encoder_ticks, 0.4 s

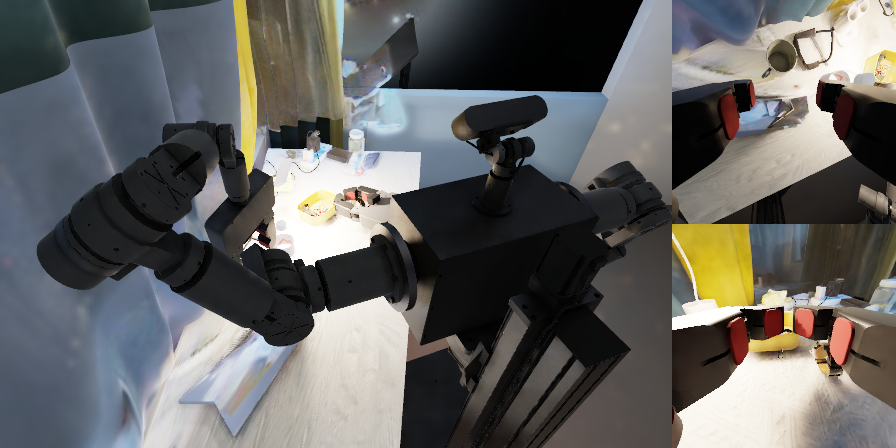R joints 111 -107 39 66 -54 -31 -118, 662 52 98, 88 43 -22, 44 -90 -1, 2. L joints 91 -58 -90 -111 37 -54 125, 324 421 221, 31 -2 -95, 60 -78 21, 106. Camera -431 449 981, 71 -25 -66, -33 -94 0
3308,829,2489,2804,1436,1698,710,2,3083,1386,1022,784,2469,1435,3472,106

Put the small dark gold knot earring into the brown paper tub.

3423,852,2391,2944,1816,1443,499,0,3083,1386,1022,784,2469,1435,3472,106
